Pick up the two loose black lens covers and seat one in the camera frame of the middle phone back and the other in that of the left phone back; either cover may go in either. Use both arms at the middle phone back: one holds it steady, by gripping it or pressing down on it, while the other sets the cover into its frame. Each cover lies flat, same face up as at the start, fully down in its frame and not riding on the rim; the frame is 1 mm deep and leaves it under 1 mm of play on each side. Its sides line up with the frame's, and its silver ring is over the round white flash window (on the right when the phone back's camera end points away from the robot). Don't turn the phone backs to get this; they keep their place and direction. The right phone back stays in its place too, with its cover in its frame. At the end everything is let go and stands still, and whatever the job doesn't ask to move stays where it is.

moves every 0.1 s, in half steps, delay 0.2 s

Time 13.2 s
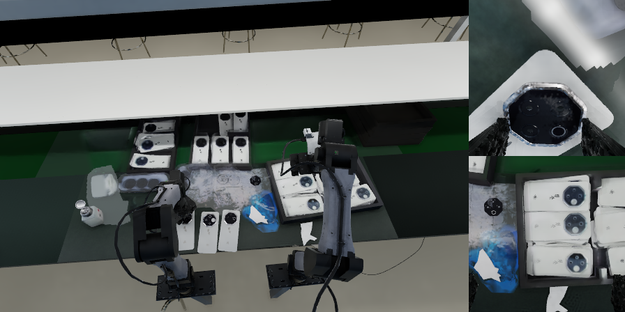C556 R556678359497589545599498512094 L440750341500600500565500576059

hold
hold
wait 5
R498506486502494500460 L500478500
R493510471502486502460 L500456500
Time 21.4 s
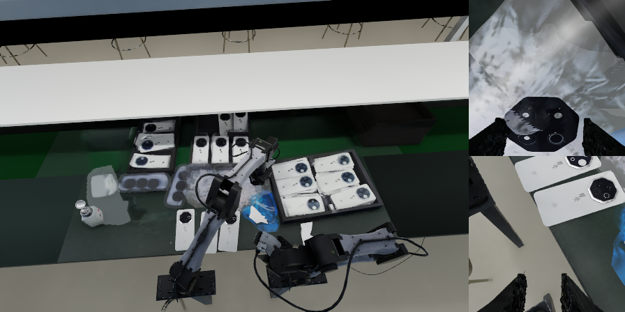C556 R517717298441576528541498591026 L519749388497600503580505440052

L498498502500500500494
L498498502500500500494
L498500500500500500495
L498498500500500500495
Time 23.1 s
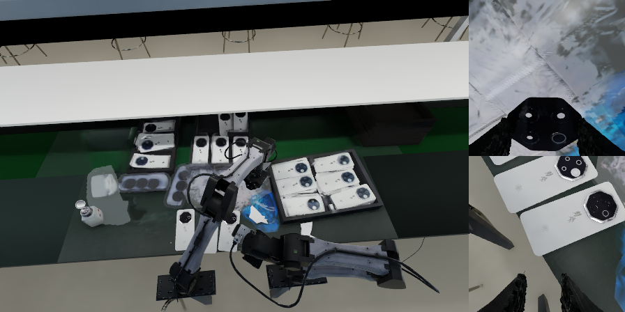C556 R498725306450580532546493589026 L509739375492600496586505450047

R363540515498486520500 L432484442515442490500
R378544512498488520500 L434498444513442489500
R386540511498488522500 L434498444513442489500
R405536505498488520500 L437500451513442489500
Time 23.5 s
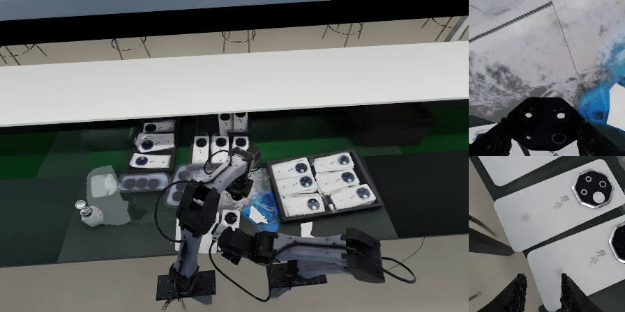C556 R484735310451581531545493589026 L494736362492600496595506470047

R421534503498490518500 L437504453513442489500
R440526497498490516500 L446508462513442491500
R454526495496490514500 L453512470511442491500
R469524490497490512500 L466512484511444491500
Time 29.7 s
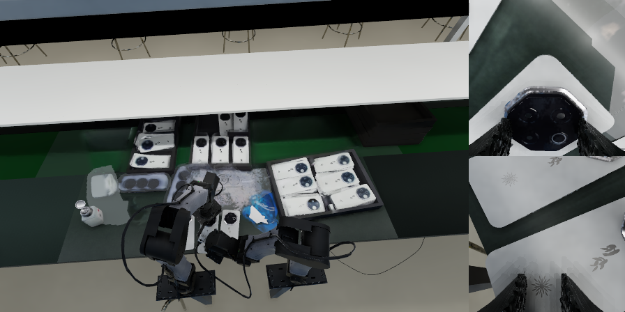C556 R468751314441575531543497590026 L465750339500600498573501568047

R507512493495496493500
R507512491497496494500
R505512489497496494500
R507512489497496494500
R507512493497498494500
R507512493497496494500
R507512493497496494500
R507512493497496494500 L500500500498500500514
R507512491495496493500 L500500500498500502510
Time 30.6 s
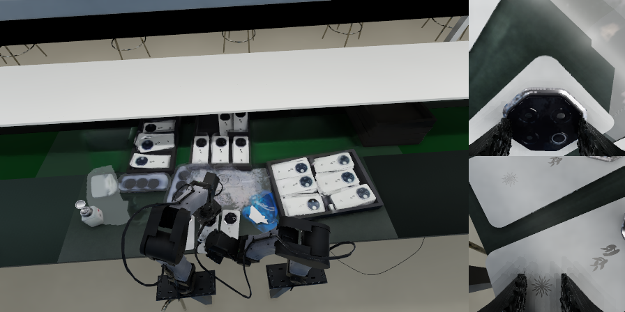C556 R468751314441575531543497590026 L465751339501600499573500568047

R507510491496496496500
R507512491495496493500
R505512489497496494500 L502496502
R507512489495496493500 L502496502
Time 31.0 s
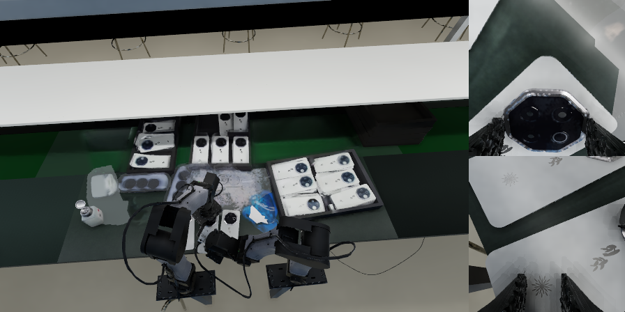C556 R468751314441575531543497590026 L465751339500600498573501568058

R507512491495496493500 L502496502
R507510493496498496500 L502496502
R507512489497496494500 L502496502
R507512489497496494500 L502496502
R507512493497498494500 L500496502
R507512493497498494500
R507512493495498493500
R507512493497498494500
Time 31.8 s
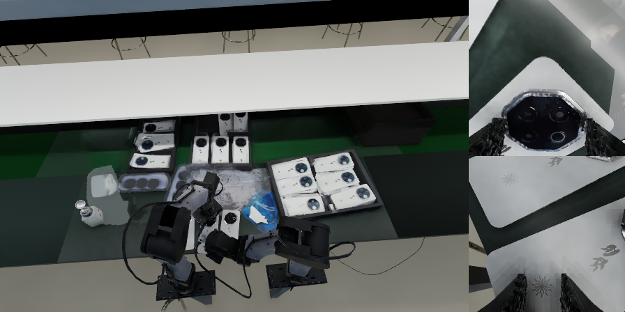C556 R468751314441575531543497590026 L465751339500600498573501568058

R507512491497498494500
R507512491497496494500
R507512493495498493500
R509494491497498494500 L500484500
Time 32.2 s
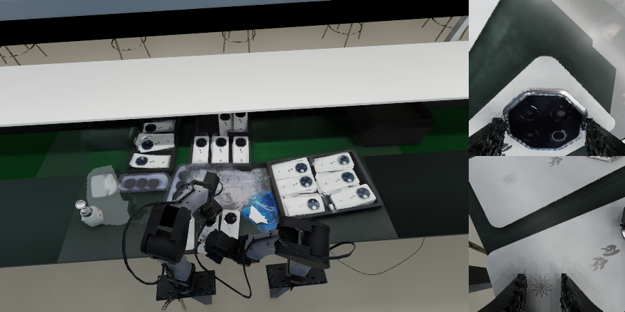C556 R468751314441575531543497590026 L465751339500600497573502568058

R511476489497498494500 L500468500
R524440483495498493540 L496436498500500498537
R535406480496498496540 L491410493502500498537
R536386480500500500540 L483398486502500498519
R538390480500500500528 L476400479
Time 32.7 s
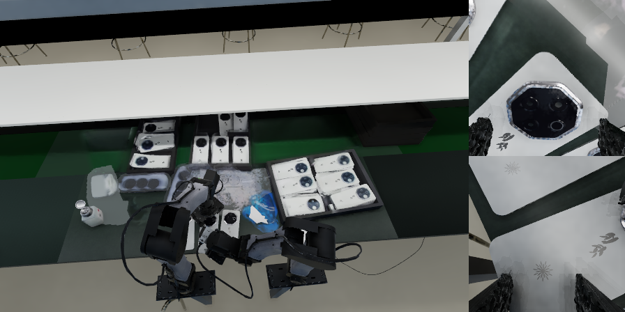C556 R472747311443577528541497591065 L465745340500600497573502568093

R546420481500502496518 L471420471
R550438486501504492505 L472436467
R535456492501506494500 L479458471
R518464500500506498500 L488474481
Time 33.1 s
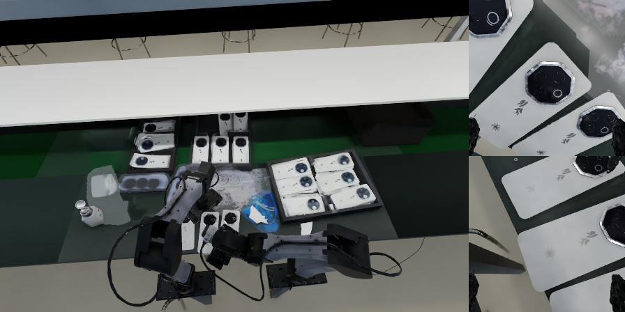C556 R477734307441577526538498592093 L462732339500600498572501569093

R505470507502508502500 L493484489
R499468510504508504500 L497486494
R495464509505508507500 L498486498506502499500
R493462511505506509500 L498488500506502499500
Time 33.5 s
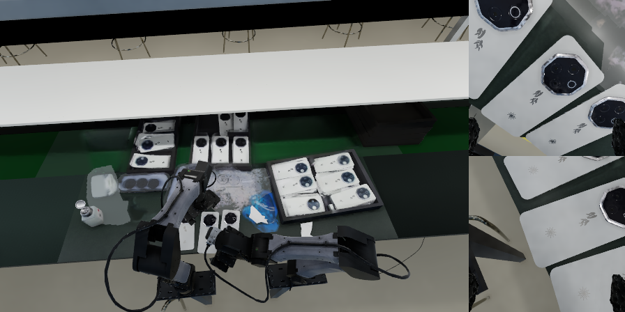C556 R480734306444579525538498592093 L461730336499600495572504569093

R493464511505506509500 L498490502506502499500
R495474509505506507500 L498494500
R499490508
R502500504
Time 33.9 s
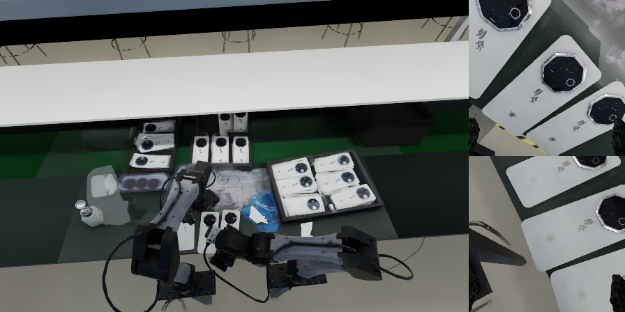C556 R479730307442577527540498592093 L461728337500600498573501568093

hold
hold
hold
hold
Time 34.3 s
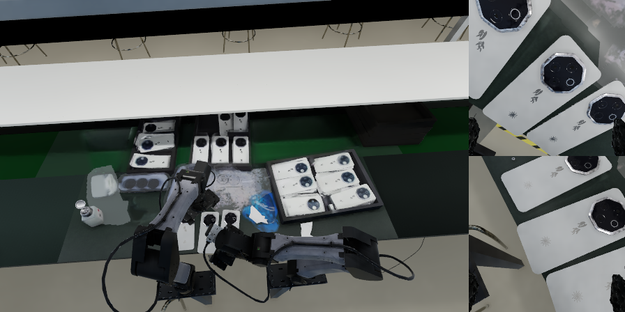C556 R479730308443577529541497591093 L461728337500600498573501568093

hold
hold
hold
hold
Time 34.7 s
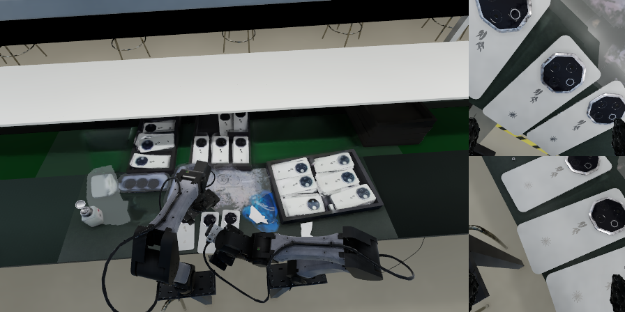C556 R479730307443577528541497591093 L461728337500600498573501568093

hold
hold
hold
hold
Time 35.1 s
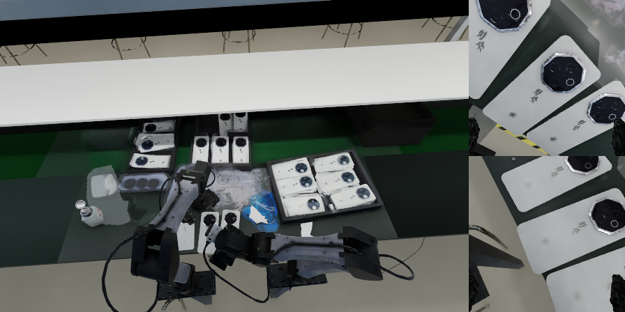C556 R479730307443577528541497591093 L461728337500600498573501568093

hold
hold
hold
hold
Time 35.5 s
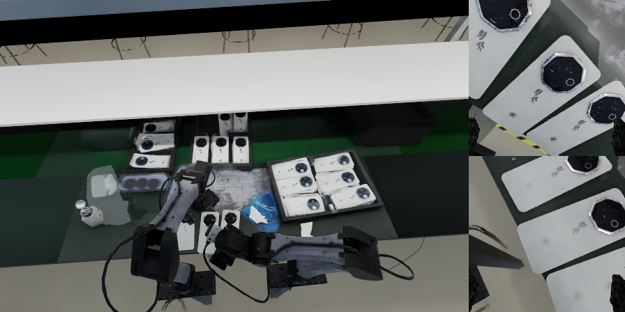C556 R479730307443577528541497591093 L461728337500600498573501568093

done
